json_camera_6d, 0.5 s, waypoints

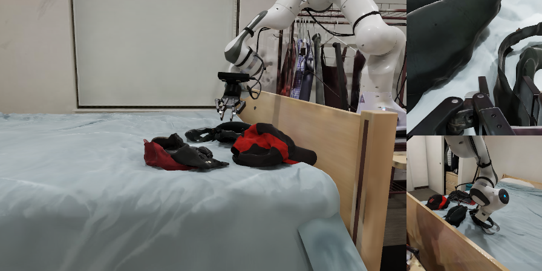R 99 -75 1441, -23 82 -52, -96 -10 26, 36. Camera 304, 0 -98 -20
{"arm": {"position": [0.099, -0.075, 1.441], "rotation": [-0.158, -0.562, -0.812, -0.961, -0.102, 0.258], "gripper": 0.036}}

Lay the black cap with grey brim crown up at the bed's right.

{"arm": {"position": [0.082, -0.032, 1.404], "rotation": [-0.123, -0.647, -0.752, -0.960, -0.115, 0.255], "gripper": 0.036}}
